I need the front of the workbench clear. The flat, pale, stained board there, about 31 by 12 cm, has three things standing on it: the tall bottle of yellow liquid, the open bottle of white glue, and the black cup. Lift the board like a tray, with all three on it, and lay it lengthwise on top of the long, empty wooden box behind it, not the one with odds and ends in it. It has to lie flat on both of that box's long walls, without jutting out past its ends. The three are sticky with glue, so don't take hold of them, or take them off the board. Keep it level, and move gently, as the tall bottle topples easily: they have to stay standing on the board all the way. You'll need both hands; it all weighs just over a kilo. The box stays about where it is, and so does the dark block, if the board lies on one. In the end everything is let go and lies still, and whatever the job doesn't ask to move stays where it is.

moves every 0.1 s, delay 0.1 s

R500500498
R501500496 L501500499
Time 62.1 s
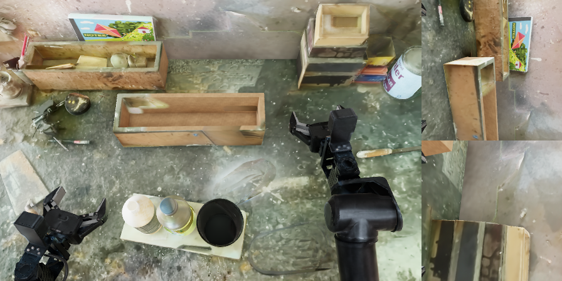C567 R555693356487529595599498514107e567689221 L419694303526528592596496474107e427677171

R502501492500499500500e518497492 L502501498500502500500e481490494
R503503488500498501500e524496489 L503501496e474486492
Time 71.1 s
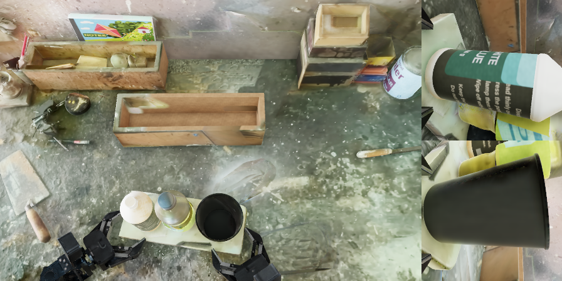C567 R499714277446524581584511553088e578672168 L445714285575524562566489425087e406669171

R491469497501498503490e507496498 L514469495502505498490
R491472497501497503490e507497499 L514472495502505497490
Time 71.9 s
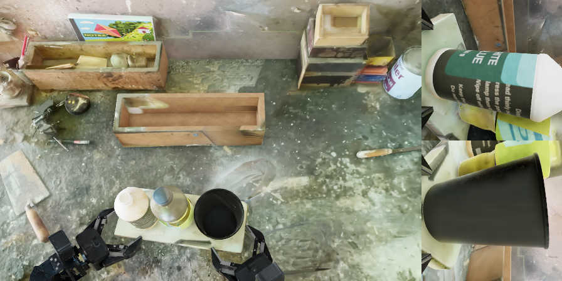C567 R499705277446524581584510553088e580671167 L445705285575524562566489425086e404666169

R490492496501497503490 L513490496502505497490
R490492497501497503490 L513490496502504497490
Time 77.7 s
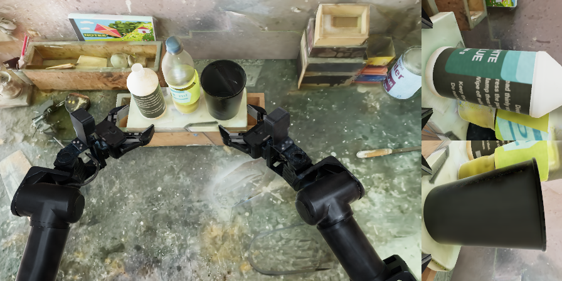C567 R503693349435523572576511564088e578684234 L448693350565524572575490435088e403680226

R495502496 L506502497
R494502496499498501506 L506501497499502499507
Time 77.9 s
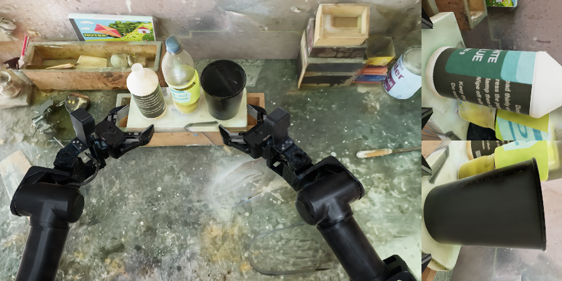C567 R503693349435523572576511564088e578684234 L448693350566524572575490435088e404680226

R494502496 L507502496e505503499
R494502496 L507502496e505503499
R494502496 L507501497
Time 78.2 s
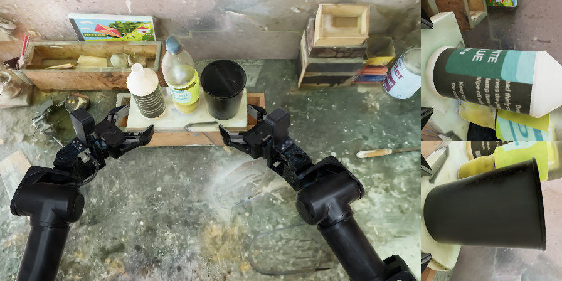C567 R503693349435523572576511564088e578684234 L448693350566524572575490435088e404680226

R494502496 L506501496
R494502496 L506501496
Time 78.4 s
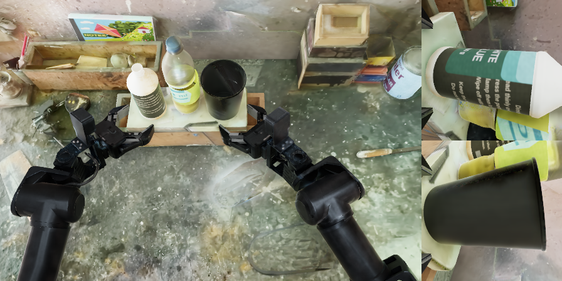C567 R503693349435523572576511564088e578684234 L448693350566524572575490435088e404680226

R494502496 L507501496
R494502496 L507501496
R498503498499500500514 L503502498500501499514
R501504499499500499500 L500502499500500500500
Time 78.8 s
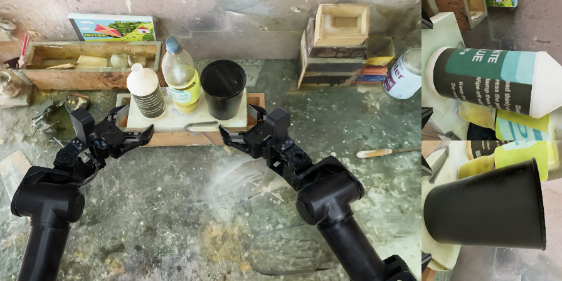C567 R502693349435523572576511564090e578684234 L449693349566524571575490434091e404681226

R505501497 L495501497499499500496
R509498495500501499492 L491497495499499500491
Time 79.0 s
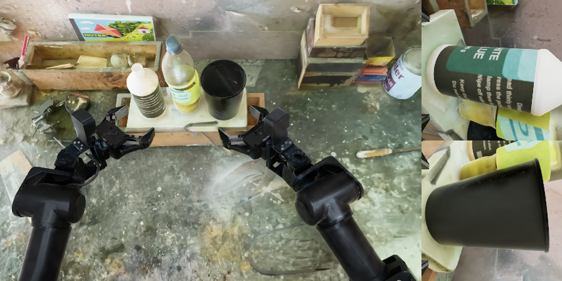C567 R503694349435524572576511565101e578684234 L449693349566524571575489435098e404681226

R514494490500501500492 L486492491500500501495
R517492486500500500494 L482489488
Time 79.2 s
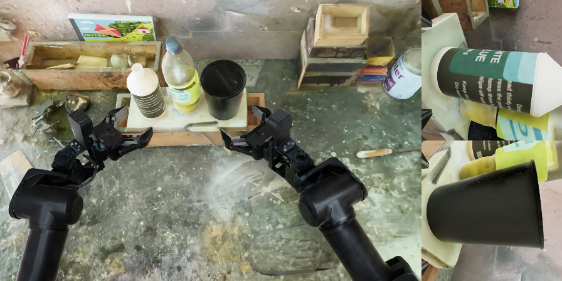C567 R505692347435524573576511564094e580683232 L446692347566524571575489435090e403680224

R521489484 L479487485500500500505
R520489484 L479487485
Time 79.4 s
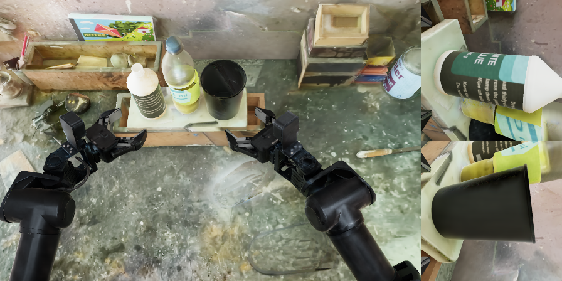C567 R509689344435523573576510564093e583683229 L443689345566524571575489435093e400679222

R516493487 L483490488
R513495489 L486492490
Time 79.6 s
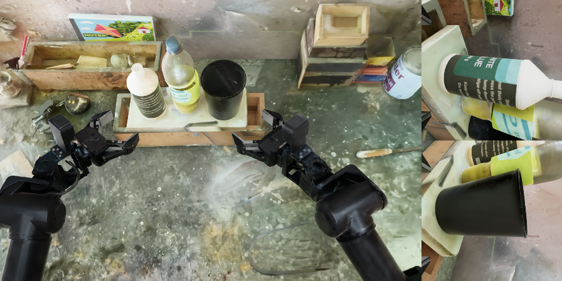C567 R512687342435523573576510564093e586682227 L439687342566524571575489435095e399678219

R512495490 L489493491
R511495492 L489493492
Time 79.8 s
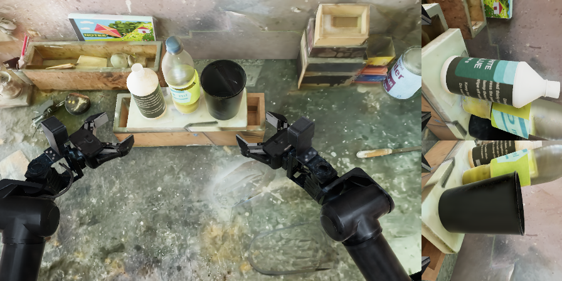C567 R514686340435523573576510564093e588682225 L437686340566524571575489435095e397677217

R509497494 L491494494
R507498495 L493496495
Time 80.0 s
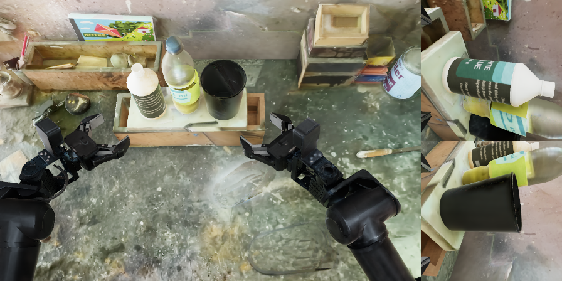C567 R516685338435523573576510564093e589681224 L435685339566524571575489435095e396677216

R508496494 L493495494
R510494492 L491493492
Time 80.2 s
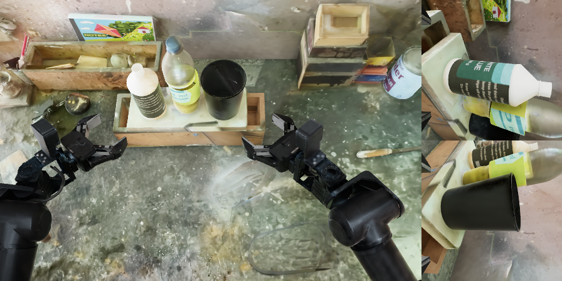C567 R517684337435524573576510564093e591681223 L434684338566524571575489435095e396676215

R507497495 L493494495
R504501498 L497498498
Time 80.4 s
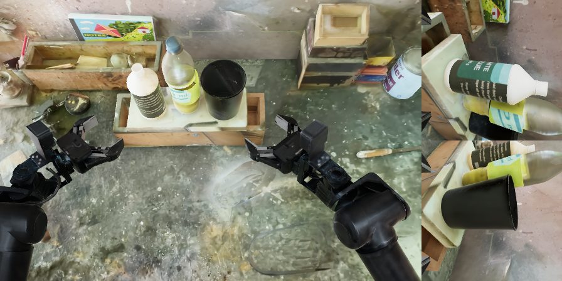C567 R518683336435523573576510564093e592681222 L433683337566524572575489435095e395676214

R501502499
hold
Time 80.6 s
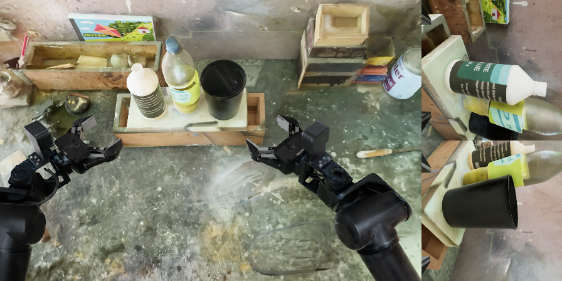C567 R518683336435524573576510564093e592680222 L433683337566524572575489435095e395676214

hold
hold
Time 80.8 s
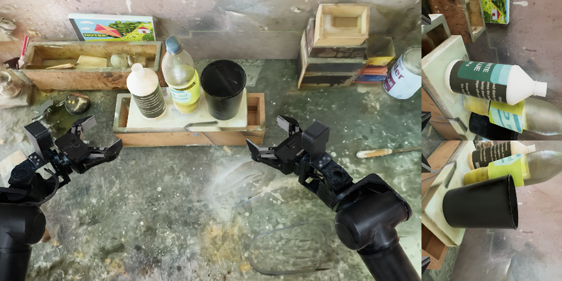C567 R518683336435524573576510564093e592680221 L433683337566524571575489435095e395676214

hold
hold
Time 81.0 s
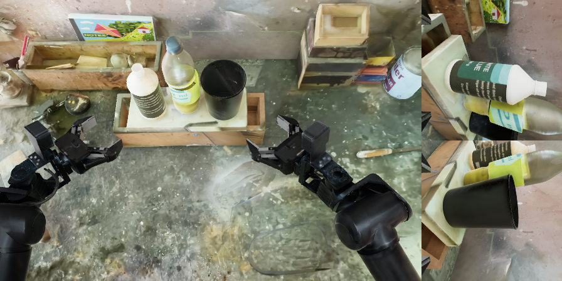C567 R519683336436524573576510564093e592680221 L433683337566524571575489435095e395676214

hold
hold
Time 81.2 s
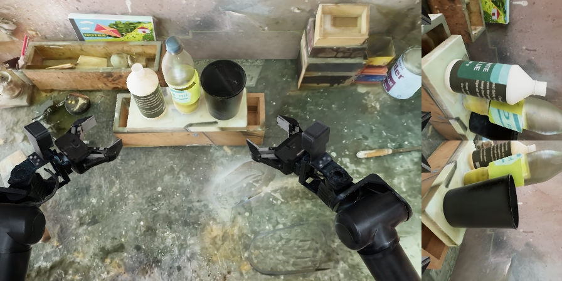C567 R519683336436524573576510564093e592680221 L433683337566524571575489435095e395676214

hold
hold
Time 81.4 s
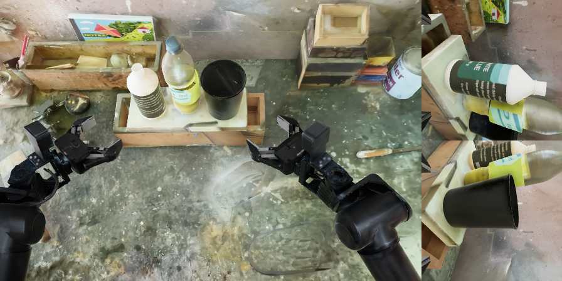C567 R519683336436524573576510564093e592680221 L433683337566524571575489435095e395676214

hold
hold
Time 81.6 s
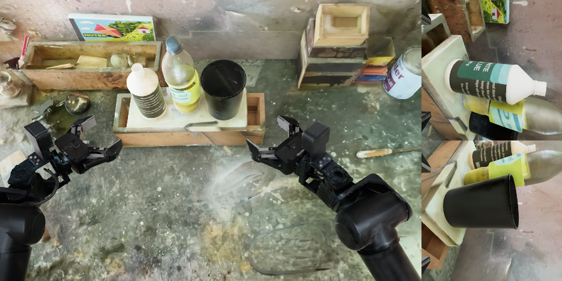C567 R519683336436524573576510564093e592680221 L433683337566524571575489435095e395676214

hold
hold
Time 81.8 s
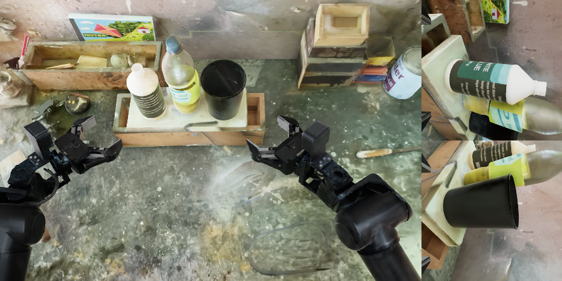C567 R519683336436524573576510564093e592680221 L433683337566524571575489435095e395676214

done
